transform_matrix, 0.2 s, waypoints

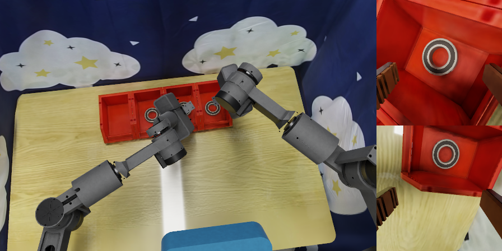R 534 -136 144, 22 2 -97, 95 21 22, 68. L 542 6 80, 47 -25 -85, -83 -44 -34, 68. Camera 145 35 1051, 33 -4 -94, -12 -99 0
right matrix: -0.213 0.951 0.222 0.534 0.977 0.213 0.024 -0.136 -0.025 0.222 -0.975 0.144; gripper: 0.068
left matrix: 0.288 -0.832 0.474 0.542 -0.863 -0.440 -0.248 0.006 0.415 -0.337 -0.845 0.080; gripper: 0.068

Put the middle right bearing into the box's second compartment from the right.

left matrix: 0.292 -0.829 0.476 0.523 -0.863 -0.444 -0.243 0.020 0.413 -0.340 -0.845 0.118
